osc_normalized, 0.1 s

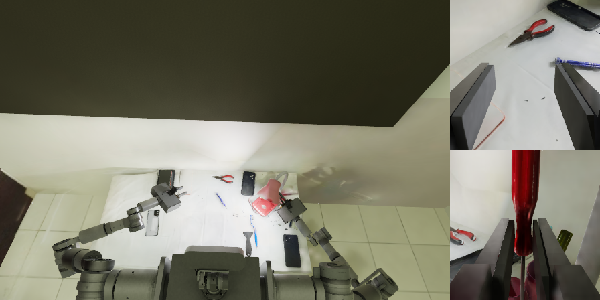R 517 -325 144, 84 54 7, 54 -84 7, 9. L 497 209 188, 59 -63 -49, -73 -68 0, 32. Camera -80 -19 1435, 57 0 -82, 3 -100 2

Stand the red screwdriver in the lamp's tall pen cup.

[0.088, 0.029, 0.002, -0.017, -0.011, -0.060, 1.00, 0.000, 0.000, 0.000, 0.000, 0.000, 0.000, 0.20]
